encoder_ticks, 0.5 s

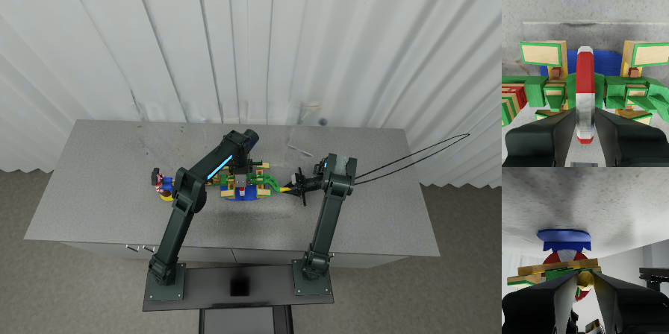R joints -17 138 78 -59 -61 -126, 338 -204 85, 0 91 -42, -100 0 0, 18. L joints -36 136 121 -72 -1 146, 391 -15 164, 0 0 -100, -1 -100 0, 20. Camera -93 -45 1137, 46 -1 -89, -3 -100 -1
1851,3617,2938,1376,1357,614,18,1644,3601,3427,1230,2032,3704,20

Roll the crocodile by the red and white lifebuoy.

1851,3617,2940,1378,1359,615,2,1645,3601,3428,1234,2036,3706,42
